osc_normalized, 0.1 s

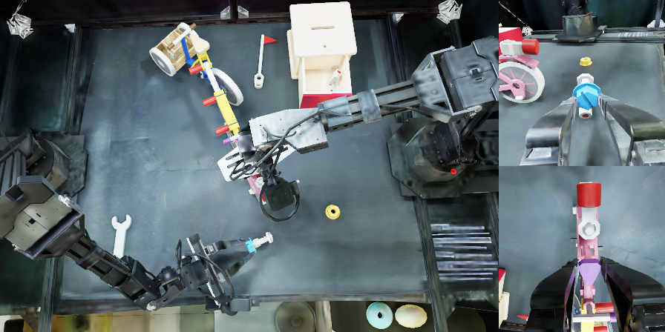R -37 -37 124, 6 4 -100, -40 92 1, 23. L -204 -15 53, 40 -91 -6, -91 -40 -7, 24. Camera -290 -27 914, 30 0 -95, -3 -100 -1

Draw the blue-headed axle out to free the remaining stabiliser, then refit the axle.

[0.000, 0.000, 0.000, 0.000, 0.000, 0.000, 1.00, -0.002, 0.001, -0.011, 0.000, 0.000, 0.000, 1.00]
